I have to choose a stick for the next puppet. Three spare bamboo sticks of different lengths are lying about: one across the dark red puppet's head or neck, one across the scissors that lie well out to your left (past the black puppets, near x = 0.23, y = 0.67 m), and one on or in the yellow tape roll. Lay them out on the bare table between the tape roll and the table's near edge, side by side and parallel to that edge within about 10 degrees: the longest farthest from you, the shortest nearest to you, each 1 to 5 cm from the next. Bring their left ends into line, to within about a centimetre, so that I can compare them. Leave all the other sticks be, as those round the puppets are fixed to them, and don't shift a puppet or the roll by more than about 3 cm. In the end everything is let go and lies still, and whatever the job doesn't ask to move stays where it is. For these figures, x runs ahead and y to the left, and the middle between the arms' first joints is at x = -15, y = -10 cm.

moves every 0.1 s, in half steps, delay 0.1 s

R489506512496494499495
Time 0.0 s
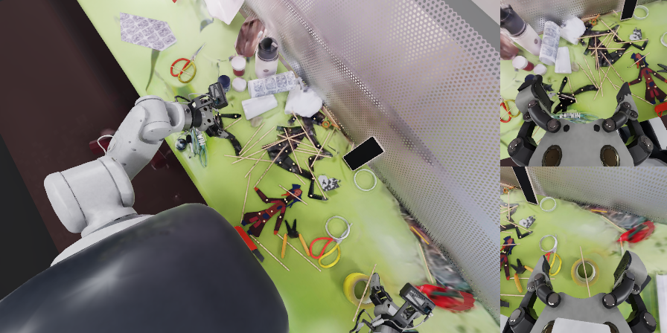C576 R606709217551560562578500437120e507700151 L485704342574560530536503407121e391690265

R479510522491488499495
R465518539484478498489
R457522550480472498491
R470512538487480498494
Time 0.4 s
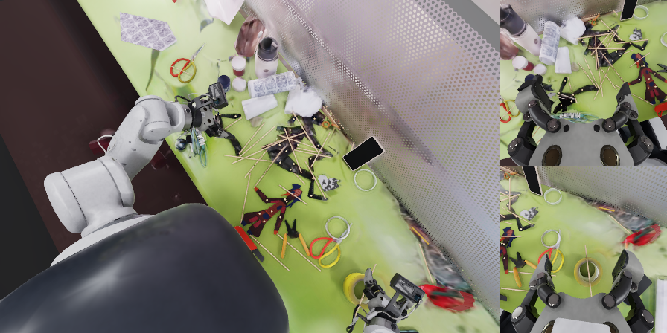C576 R600713225542566563586493449110e509700150 L485704342574560530536503407121e391690265

R470512535488480496491e523490482
R461518544482474497492e531488481
R470514535487480498494
R470512535487480498490
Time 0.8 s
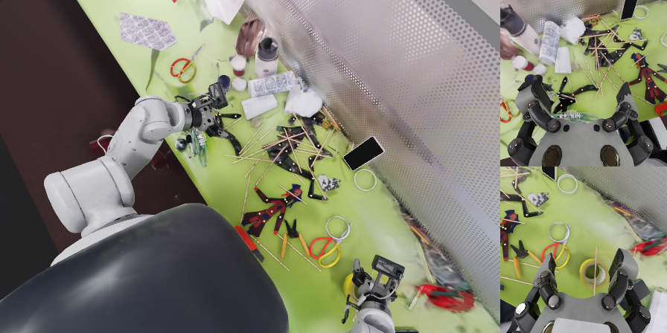C576 R594715231535570562592488461102e513698148 L485704342574560530536503407121e391690265

R461520544482474497491
R472514536487480498494e533488492
R472514536487480498491e539484491
R462520542482474497492
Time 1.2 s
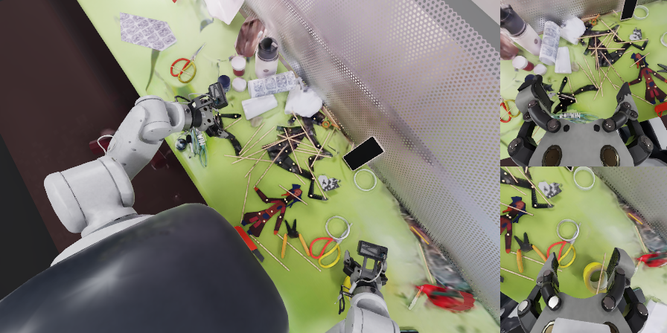C576 R588719238527576559596484476091e518697149 L485704342574560530536503407121e391690265

R470514535487480498494
R472512536488482496491
R464518543482476497491e548482512
R469514537488480499494e548478502
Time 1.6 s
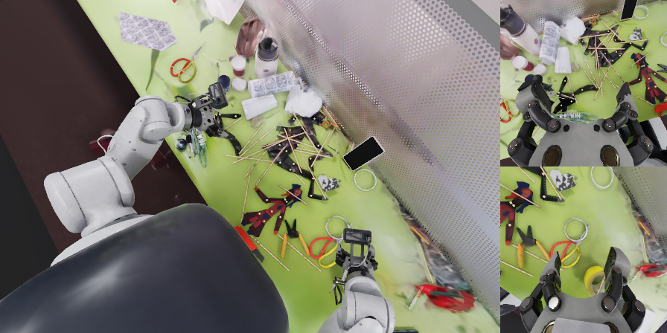C576 R580723247519582555598482494079e525695151 L485704342574560530536503407121e391690265

R475514531486480495491
R462520542482474497492
R469512537488480499494e541484522
R471510541488480499490e545478523
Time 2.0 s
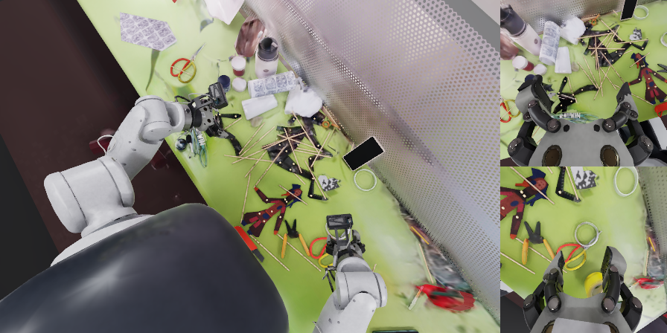C576 R573726254512586549598481510070e532693156 L485704342574560530536503407121e391690265

R468518541481474496491
R472512536488480496494
R468510541490482497491e534480534
R460520545482476497492e544474549
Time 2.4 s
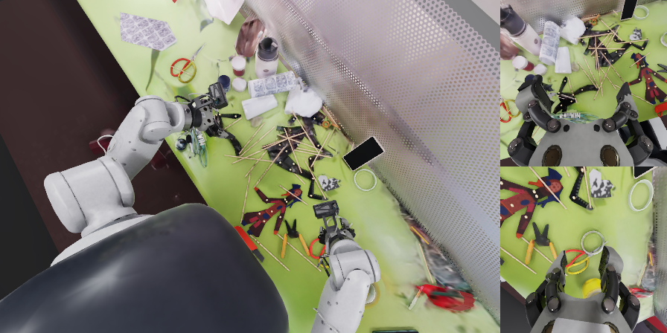C576 R566730261507591540594481528057e539689163 L485704342574560530536503407121e391690265

R474512533487480498494
R473510537488480496490
R463518545484474496491
R465512542488480499495e532470548
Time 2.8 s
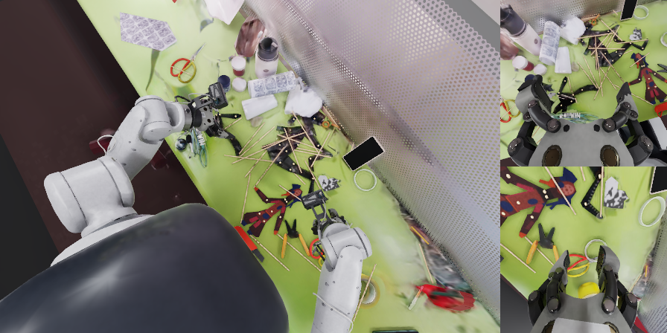C576 R560733269502595531588483544046e544685173 L485704342574560530536503407121e391690265

R468512541488480499492e535462550
R472518542482474494492
R473512535487480498494
R468514538487480498493e512470558
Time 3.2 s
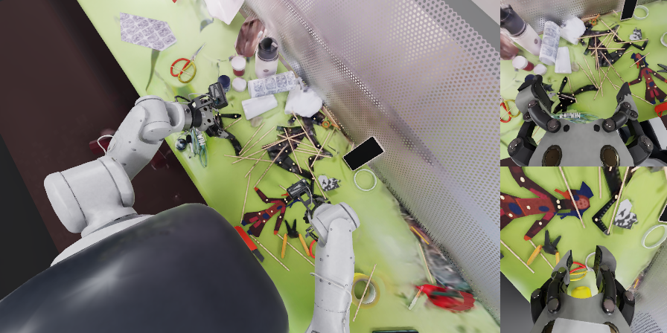C576 R555736275500597523581486557039e547681183 L485704342574560530536503407121e391690265

R465528542482474497495e511462574
R474518533488480496500
R479520529490484497500
R477528528487480498500e498470558
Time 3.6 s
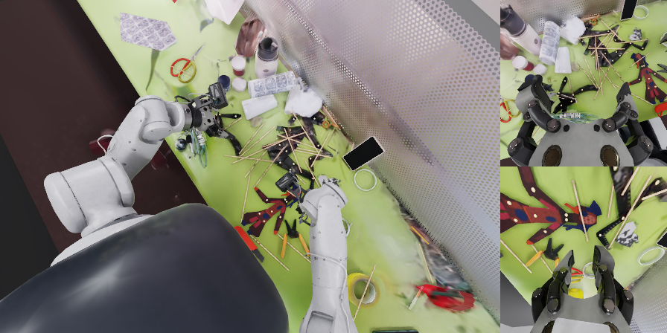C576 R549742281498599512571493570034e548676195 L485704342574560530536503407121e391690265

R472530532487480498500e497464562
R489512519493488495500
R492512514495492497500
R490516515494490498500e498474533
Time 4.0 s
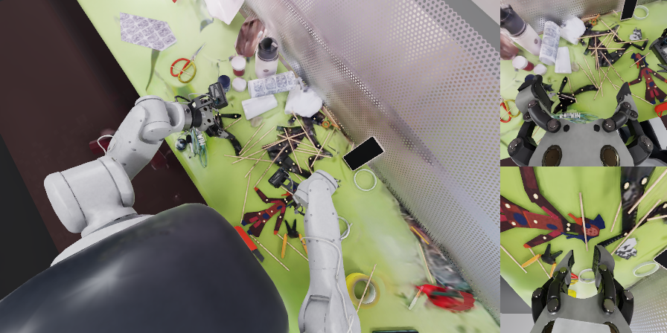C576 R547745284499600507566495575034e547672203 L485704342574560530536503407121e391690265

R487516515493490500500e500468537
R496510512495492497500
R496510509497492498500
R491510509496492499500
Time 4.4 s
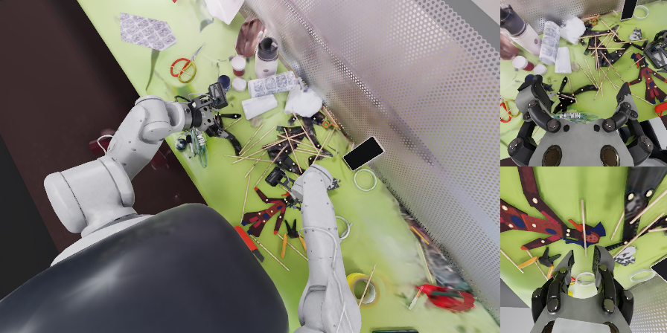C576 R544748287499600503561498579034e546668208 L485704342574560530536503407121e391690265

R491508509496494499500e497470528
R492508511496494499500e499466529
R504504508496494495500
R501502506
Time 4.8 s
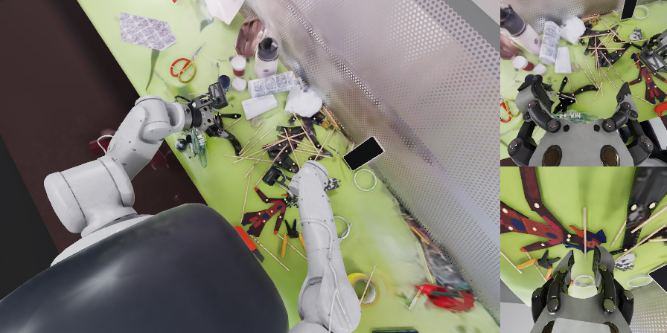C576 R543750288500600500558500582034e545665212 L485704342574560530536503407121e391690265

hold
hold
hold
hold
R503510500500500500482
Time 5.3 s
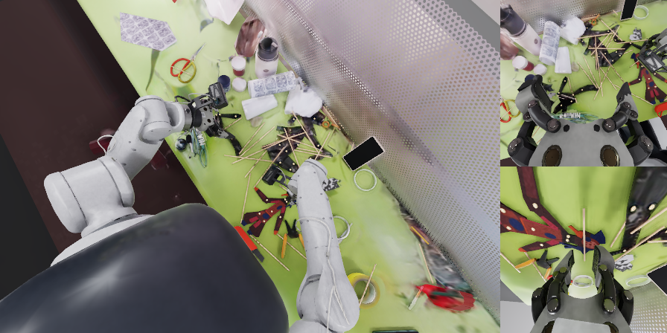C576 R543750289500600500557500582031e544665213 L485704342574560530536503407121e391690265

R504522498500500500482
R502528497500500500488
R498522496
R497516498e499490509
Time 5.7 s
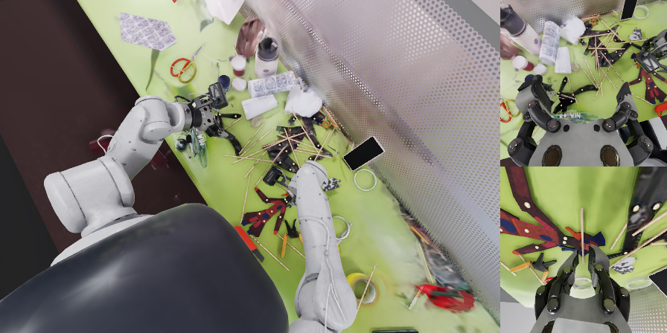C576 R544755288500600501557500582017e543665214 L485704342574560530536503407121e391690265

R498514499e497488510
R506514499
R503516500
R498518499
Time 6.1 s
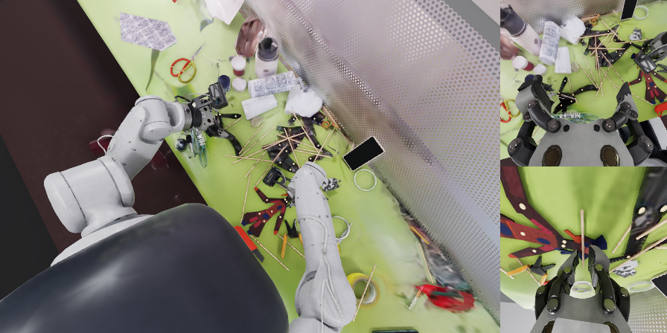C576 R544757288500600501557499582017e543664215 L485704342574560530536503407121e391690265

R497520498
R497516498
R497510498e495496507
R495506497e498494506
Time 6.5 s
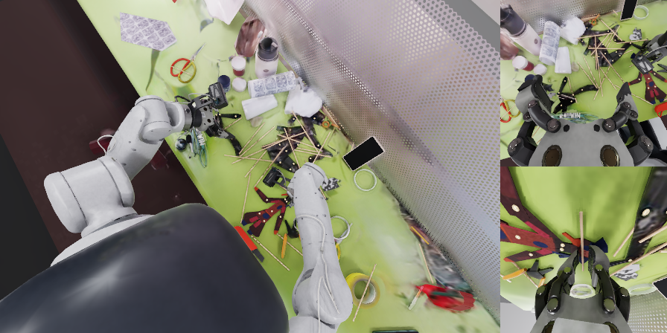C576 R544759289500600501557499582017e542665216 L485704342574560530536503407121e391690265

R496502495
R496500495499500502483
R498500496499500502483
R500500497500502500492
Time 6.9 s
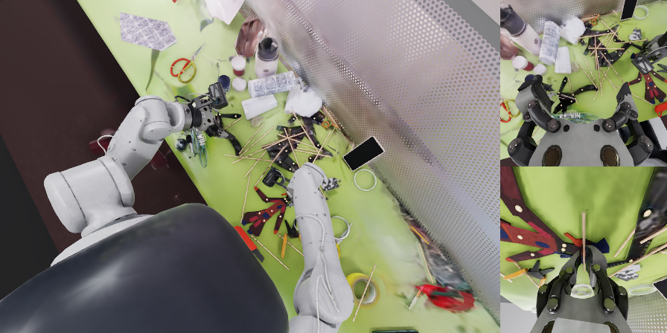C576 R544759288500600501557500582003e542664216 L485704342574560530536503407121e391690265

hold
hold
hold
hold
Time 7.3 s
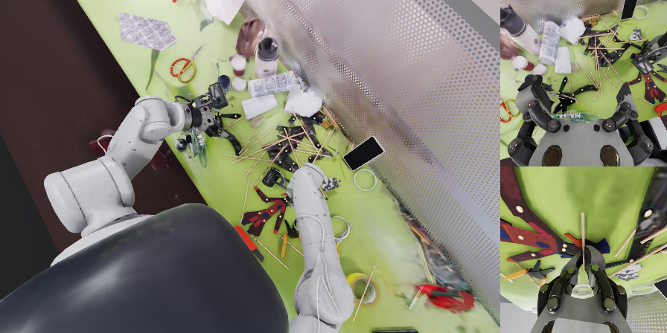C576 R544759288500600501558500582003e542664216 L485704342574560530536503407121e391690265

R501502498
R500504500
R500506500
R500500500
R500500500
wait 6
R500480500
R498460499
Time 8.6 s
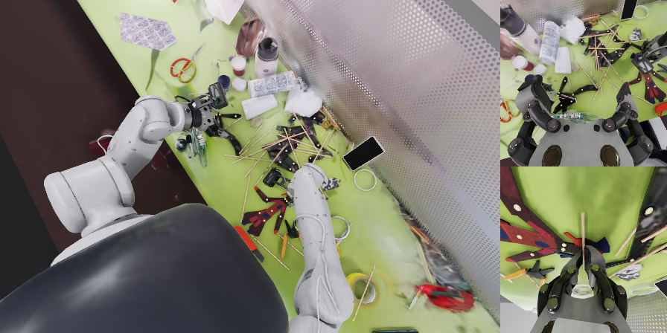C576 R544758288500600500558500582003e544663214 L485704342574560530536503407121e391690265

R505428479
R510410455
R516400440
R517400436
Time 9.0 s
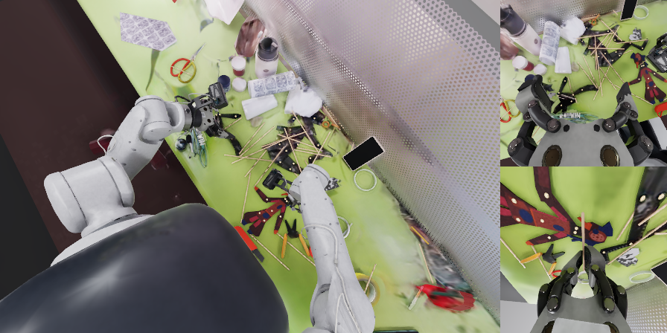C576 R544742281499600500558500582003e552657207 L485704342574560530536503407121e391690265

R512438462e542450459
R509476487e518468488
R506498495
hold
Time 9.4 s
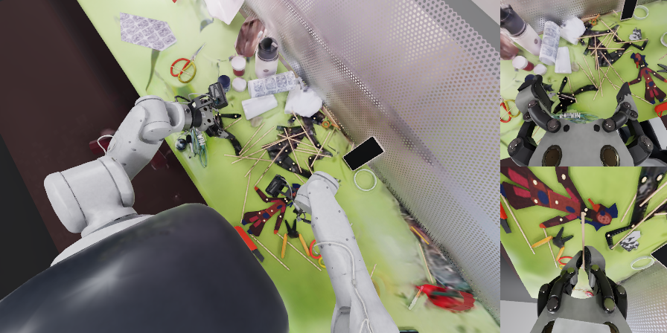C576 R545734276500600501557499582003e559651201 L485704342574560530536503407121e391690265

hold
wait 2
R505500479500504500498
R509502457500506500498
R514504436500508500498
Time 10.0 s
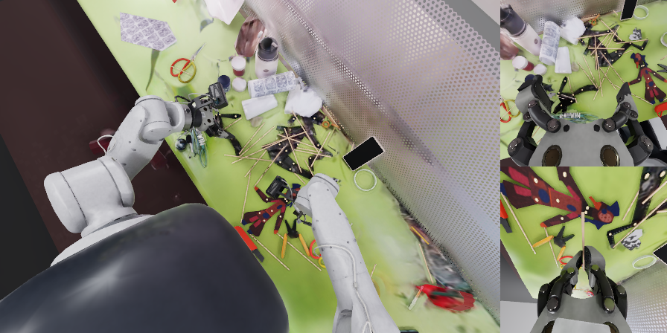C576 R545735272499600501559499581003e561651197 L485704342574560530536503407121e391690265

R516506426498508499498e529478439
R517506421498508499498e527474438
R520504424498508499498
R519504425500508500498
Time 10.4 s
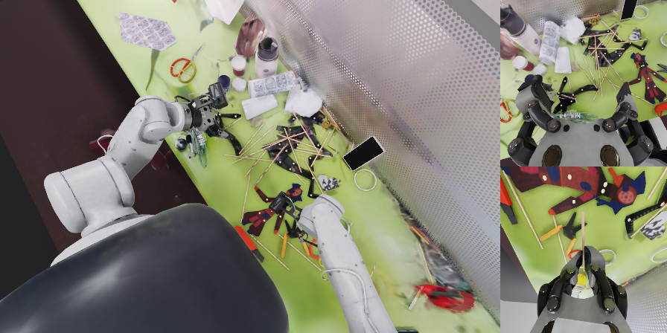C576 R548736256500600501564500577003e566648183 L485704342574560530536503407121e391690265

R516504426500508500498
R516504423500510500498
R516506423498510499498
R516506423498508499498e505484432
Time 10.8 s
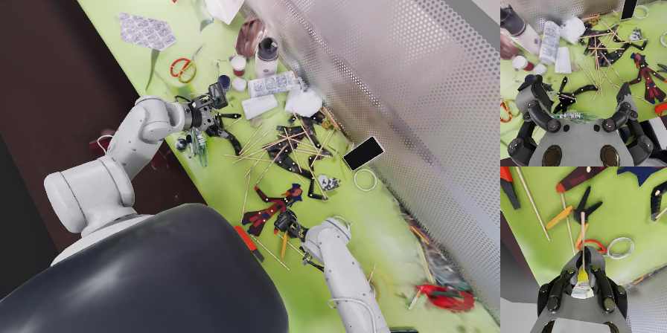C576 R551737242500600501569500573003e567646169 L485704342574560530536503407121e391690265

R515506424500508500498
R518504424500510500498
R518504424500510500498
R515504424500510500498
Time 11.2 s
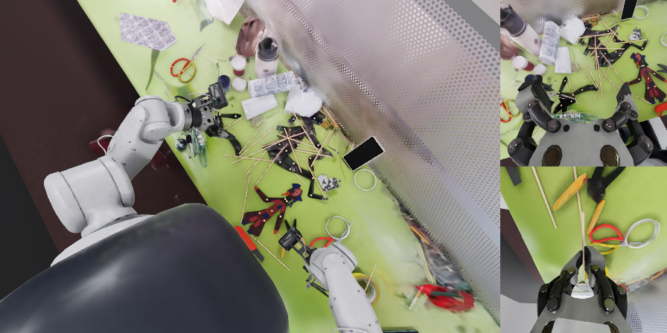C576 R554737229500600501572499569003e567644157 L485704342574560530536503407121e391690265

R515504424498510499498
R515504424497508500498
R515504424499508502498
R516504423500510500498
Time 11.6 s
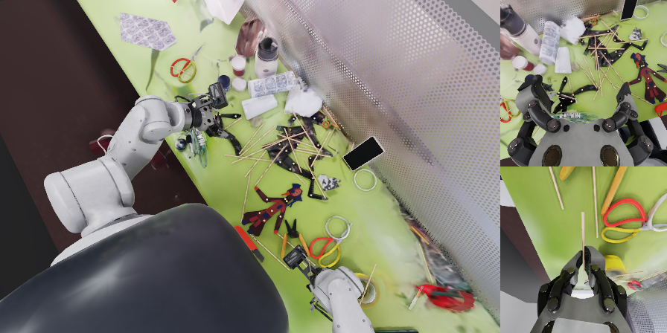C576 R557738213500600501577500564003e562642142 L485704342574560530536503407121e391690265

R513506423500510500498
R513508423500510500498
R512510422499510502498
R512510422497510500498
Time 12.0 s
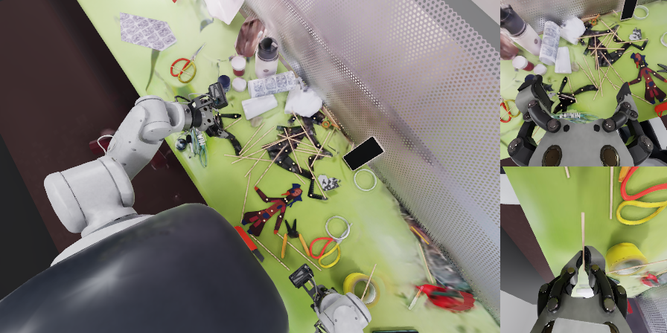C576 R560740198500600501580499559003e556641130 L485704342574560530536503407121e391690265

R511530434497508500498
R508546444
R505548452499504502498
R502544467
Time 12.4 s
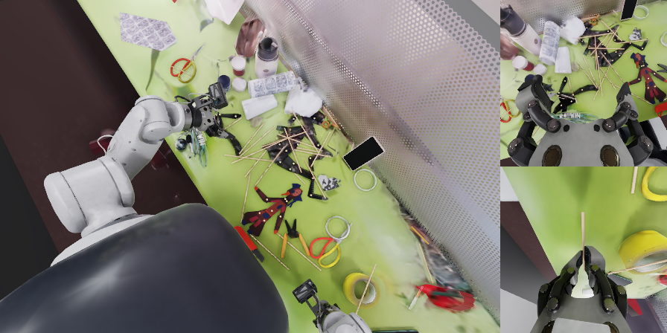C576 R561746190500600501582499557003e552641124 L485704342574560530536503407121e391690265

R500542480
R498536489
R499530492
R500524493e500516503
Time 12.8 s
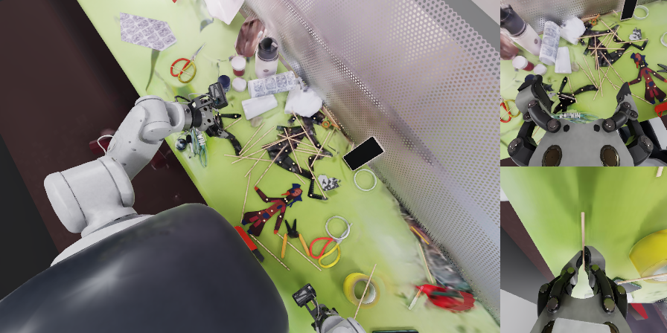C576 R562753187500600501583500556003e552642124 L485704342574560530536503407121e391690265

R497520493e499516502
R496514495
R498512499
R502512501
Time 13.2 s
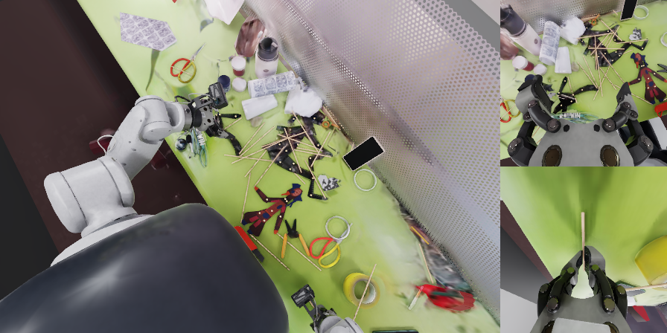C576 R561756186500600500583500556003e552644125 L485704342574560530536503407121e391690265

R500516503
R500516500
R498510499
R498504499498500499514
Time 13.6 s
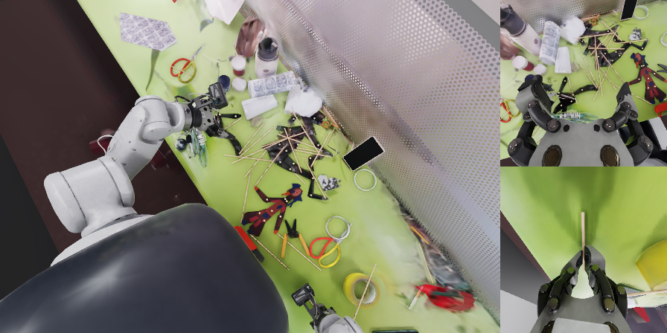C576 R562758186500600501583500556003e553645126 L485704342574560530536503407121e391690265

R500502500498500499514
R497502500500498500511
hold
R497502498
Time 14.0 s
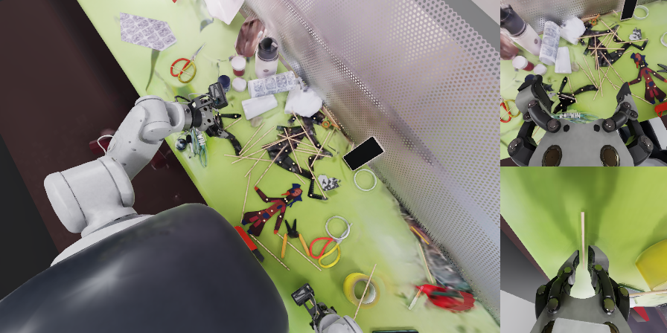C576 R562758186500600501583499556015e553645126 L485704342574560530536503407121e391690265

R498502496
hold
hold
hold
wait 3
